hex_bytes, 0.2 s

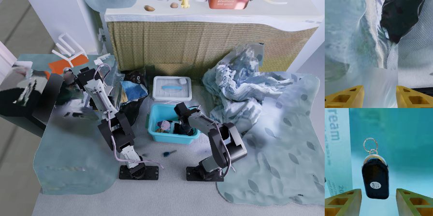R 98 957 383, -16 99 -1, 98 16 -10, 35. L -275 775 447, 0 100 1, 99 0 -12, 32. Camera 994, 0 86 51, 100 0 0

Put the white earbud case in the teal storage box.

8187BF6D47DE80D7F3A1F800800800800800800A72
